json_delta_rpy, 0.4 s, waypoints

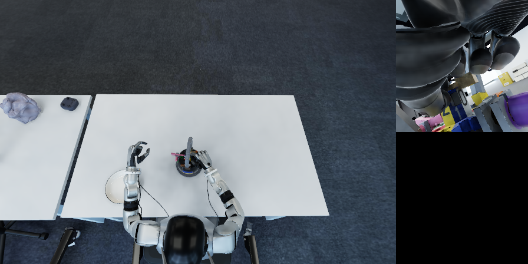R 366 24 146, 4 95 -31, 73 18 66, 0, tips -42 85 123, -38 98 122, -32 75 77, -47 78 73, -57 81 60. L 352 220 277, 59 -81 2, 68 51 52, 19, tips 14 80 130, 12 113 129, 14 81 76, 29 84 75, 42 84 66. Camera -6 -28 1121, 48 2 -88, 8 -100 2

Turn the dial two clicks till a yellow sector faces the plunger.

{"right": {"position": {"x": 19.8, "y": -11.5, "z": -2.2}, "rotation": {"roll": 0.0, "pitch": 1.0, "yaw": -1.7}, "thumb": {"thumb_x": 0.0, "thumb_y": -0.1, "thumb_z": 0.1}, "middle": {"middle_x": 0.0, "middle_y": 0.0, "middle_z": 0.1}}, "left": {"position": {"x": 0.0, "y": 0.1, "z": 0.0}, "grip": 0.28, "thumb": {"thumb_x": 0.0, "thumb_y": 0.1, "thumb_z": -0.1}, "index": {"index_x": 0.1, "index_y": -0.5, "index_z": -0.2}, "little": {"little_x": 0.0, "little_y": 0.0, "little_z": 0.1}}}
